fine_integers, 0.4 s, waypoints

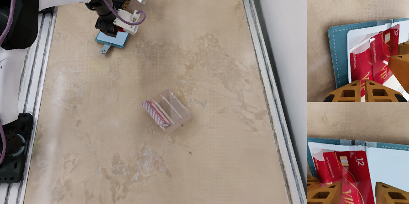R 273 119 27, 14 28 -95, -32 -89 -32, 33. L 278 190 23, -20 -65 -73, -22 -70 68, 0. Camera 382 -537 753, 2 44 -90, 100 -3 1
27314,11941,2719,-27862,4884,-1306,3344,27826,19044,2282,23679,-3565,-1351,0

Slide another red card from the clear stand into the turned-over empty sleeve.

25627,13594,3258,-27665,4265,-1008,3366,27734,19210,1992,23839,-3672,-1467,0
